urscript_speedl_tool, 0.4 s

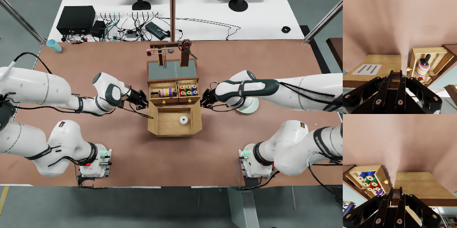R 180 876 416, -51 86 0, 0 0 -100, 25. L -162 879 413, 56 83 -1, 0 1 100, 25. Camera 1027, -1 93 37, 100 1 0

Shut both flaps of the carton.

speedl(in_tool([0.044, 0.008, -0.010, 0.00, -0.03, -0.01]), a=5) # right
rq_move(255) # right
speedl(in_tool([0.048, -0.020, -0.005, 0.01, -0.13, -0.02]), a=5) # left
rq_move(255) # left
